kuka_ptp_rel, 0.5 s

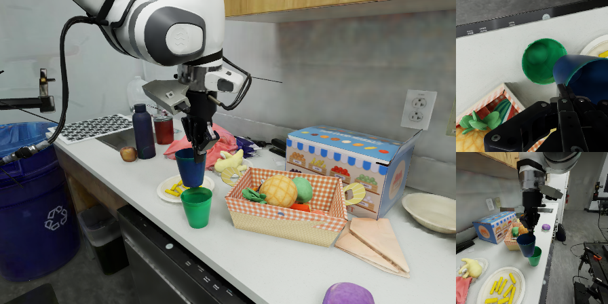R joints 7 1 3 -127 11 130 11, 529 118 182, 0 16 -99, 13 98 15, 3. Camera 189 -360 432, 62 68 -38, 73 -68 -3

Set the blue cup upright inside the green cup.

PTP_REL {A1 -0.60, A2 -0.66, A3 -0.82, A4 -0.71, A5 0.42, A6 -0.05, A7 -1.07}
GRIP(0.3)
